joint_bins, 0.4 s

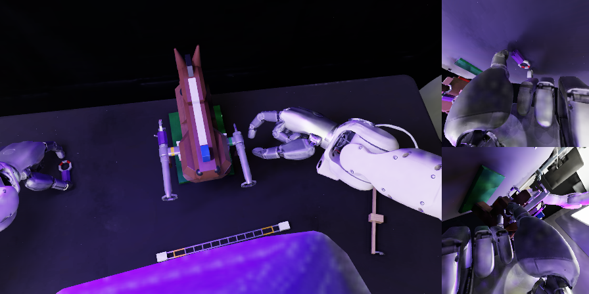R joints 73 -51 -9 81 -63 -13 19, 487 -101 122, -4 82 -58, -100 -5 0, 25, tips -48 -75 194, -45 -110 198, -27 -77 97, -7 -80 92, 12 -87 82. L joints 94 -50 -46 69 -64 -16 -1, 520 336 20, 3 -25 -97, 95 31 -5, 67, tips -55 55 191, -55 137 198, -27 81 96, -7 82 90, 12 88 79. Camera 173 13 798, 42 -6 -91, -13 -99 0

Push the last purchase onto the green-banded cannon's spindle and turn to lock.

128 128 128 128 128 128 128 73 128 128 128 128 128 128 128 128 128 128 128 128 128 128 128 124 130 129 124 129 127 130 172 128 129 128 128 128 128 128 128 128 128 128 128 128 128 128
